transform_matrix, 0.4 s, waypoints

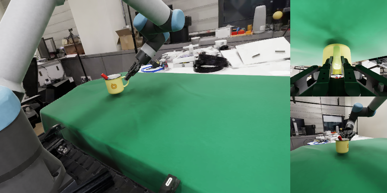R 571 206 91, -54 54 -64, -71 -71 0, 15. Camera -12 -392 314, 70 60 -39, 59 -79 -17
matrix: 0.452 -0.707 -0.544 0.571 -0.455 -0.707 0.542 0.206 -0.767 0.002 -0.641 0.091; gripper: 0.015

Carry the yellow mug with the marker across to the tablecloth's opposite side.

matrix: 0.315 -0.872 -0.375 0.602 -0.565 -0.490 0.664 0.074 -0.762 0.003 -0.647 0.093; gripper: 0.000
